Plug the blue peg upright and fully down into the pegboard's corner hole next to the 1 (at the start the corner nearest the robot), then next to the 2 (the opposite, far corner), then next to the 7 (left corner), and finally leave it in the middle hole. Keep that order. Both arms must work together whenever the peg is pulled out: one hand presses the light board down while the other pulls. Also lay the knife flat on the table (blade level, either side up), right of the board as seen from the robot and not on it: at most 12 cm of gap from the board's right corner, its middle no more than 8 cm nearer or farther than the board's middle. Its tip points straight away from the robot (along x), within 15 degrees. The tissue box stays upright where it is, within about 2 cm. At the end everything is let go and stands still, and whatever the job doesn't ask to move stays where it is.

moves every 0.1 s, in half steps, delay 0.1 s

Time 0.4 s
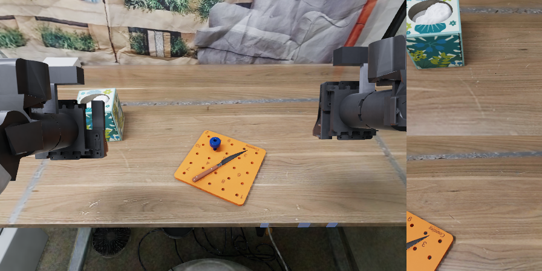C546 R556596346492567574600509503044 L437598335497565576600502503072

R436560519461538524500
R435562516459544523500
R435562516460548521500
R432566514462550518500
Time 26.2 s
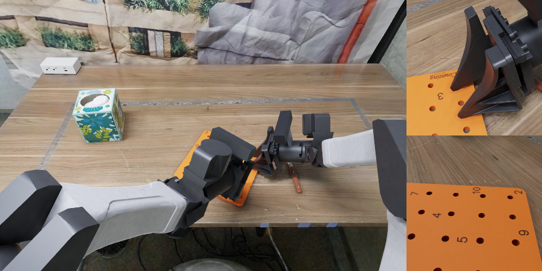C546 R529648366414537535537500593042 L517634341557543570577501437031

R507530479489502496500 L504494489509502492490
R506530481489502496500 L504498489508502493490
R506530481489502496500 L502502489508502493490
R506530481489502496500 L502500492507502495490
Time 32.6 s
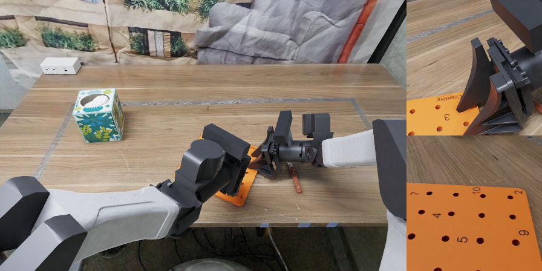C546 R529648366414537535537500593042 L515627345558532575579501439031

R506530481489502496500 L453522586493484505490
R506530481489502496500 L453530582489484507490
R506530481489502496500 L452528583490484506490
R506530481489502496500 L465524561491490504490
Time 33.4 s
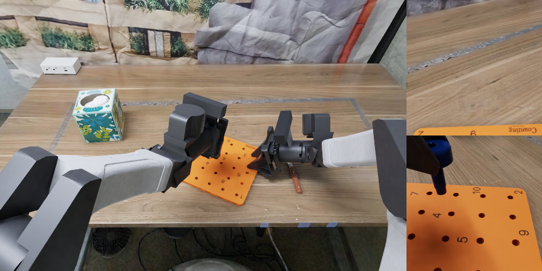C546 R529648366414537535537500593042 L503625370543534584589501454031

R506530481489502496500 L458528561491488504490
R506530481489502496500 L459530567490486506490
R506530481489502496500 L454530580490484506490
R506530481489502496500 L457532563491486504490
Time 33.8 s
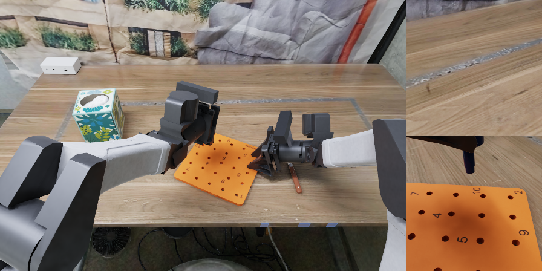C546 R529648366414537535537500593042 L499624378539535585591501459031

R506530481489502496500 L462540561491486504490
R506530481489502496500 L471548559488488505490
R506530481489502496500 L481548554491488504490
R506530481489502496500 L490554538491492504490
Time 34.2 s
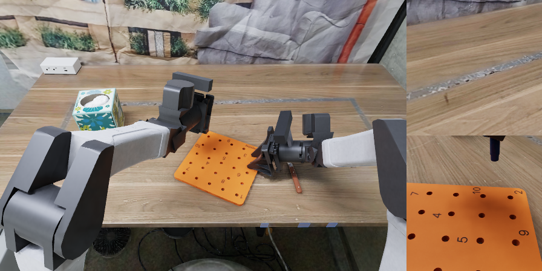C546 R529648366414537535537500593042 L496625387535536587593501463031

R506530481489502496500 L498558524491496504490
R506530481489502496500 L506556522494498503490
R506530481489502496500 L506548517495498501490
R506530481489502496500 L507544516
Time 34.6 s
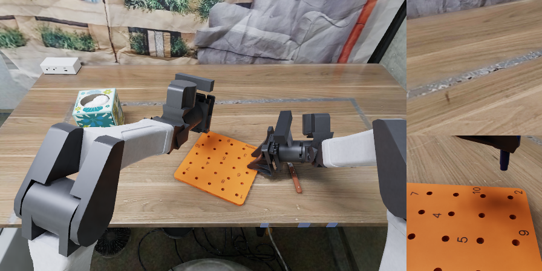C546 R529648366414537535537500593042 L496630390534539586593501463031

R506530481489502496500 L507536516
R506530481489502496500 L512534516499498502490
R506530481489502496500 L514534515
R506530481489502496500 L516534516500500500490
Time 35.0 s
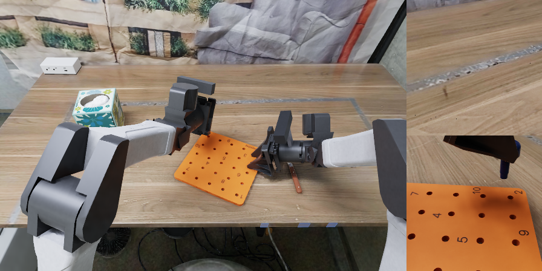C546 R529648366414537535537500593042 L497632390534540585593501463031

R506530481489502496500 L515534518
R506530481489502496500 L509530517
R506530481489502496500 L506524517
R506530481489502496500 L503518518
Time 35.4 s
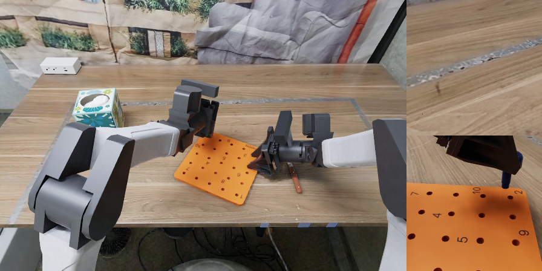C546 R529648366414537535537500593042 L499634390535541584592501461031

R507530479489502496500 L503516518
R506530481489502496500 L503516518
R506530481489502496500 L503516518
R506530481489502496500 L501514514
R506530481489502496500 L499508509
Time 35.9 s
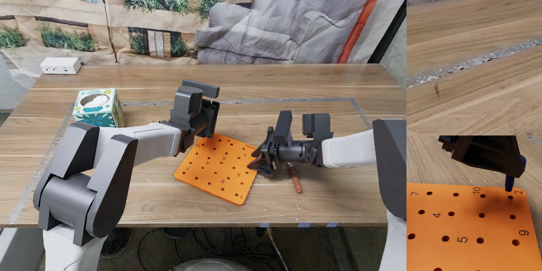C546 R529648366414537535537500593042 L499636391534541584592501462031

R506530481489502496500 L499500506
R506530481489502496500 L501492505
R506530481489502496500 L500492504
R506530481489502496500
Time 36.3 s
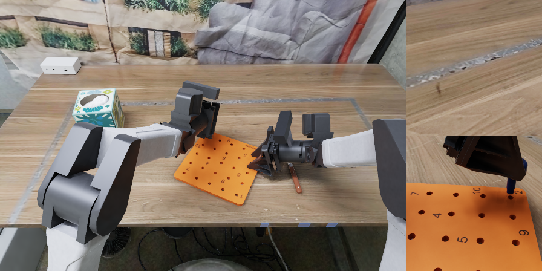C546 R529648366414537535537500593042 L499636392534540585593502463031

R506530481489502496500
R506530481489502496500 L499504497
R506530481489502496500 L499504497
R506530481489502496500 L499504497
R506530481489502496500 L499504497
R506530481489502496500 L499504497
R506530481489502496500 L499504497
R506530481489502496500 L499504497
R506530481489502496500 L499504497
R506530481489502496500 L499504497
R506530481489502496500 L499504497
R506530481489502496500 L499504497
R506530481489502496500 L499504497
R506530481489502496500 L499510497
R506530481489502496500 L499516497496500502490
R506530481489502496500 L499518497
R506530481489502496500 L499524497495500501490
R506530481489502496500 L498528496494500503490
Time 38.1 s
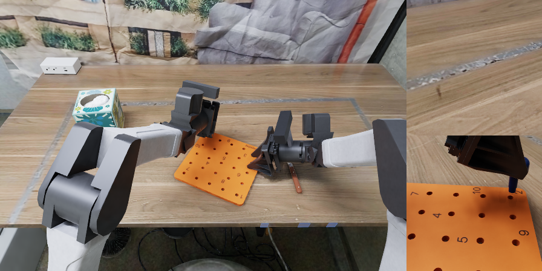C546 R529648366414537535537500593042 L499636393534540585593501463031

R506530481489502496500 L499526497494500503490
R506530481489502496500 L498526496494500503490
R506530481489502496500 L498526496494500503490
R506530481489502496500 L498522496
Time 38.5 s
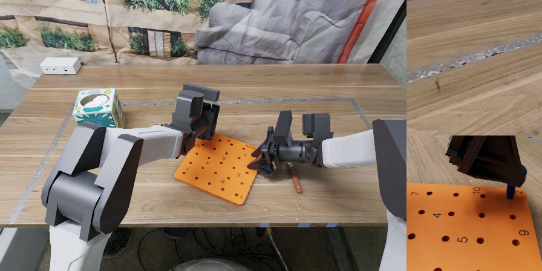C546 R529648366414537535537500593042 L499639392533541585593501463031

R506530481489502496500 L498524496495500501490
R506530481489502496500 L498528496494500503490
R506530481489502496500 L498528496494500503490
R506530481489502496500 L499530495494500503490
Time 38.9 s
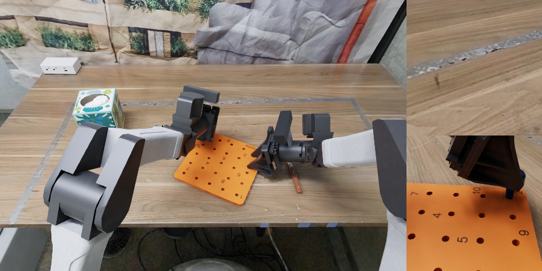C546 R529648366414537535537500593042 L499641392533542584593501463031

R506530481489502496500 L497534494494500503490
R506530481489502496500 L497536494493500505490
R506530481489502496500 L500500500500500500490
R506530481489502496500
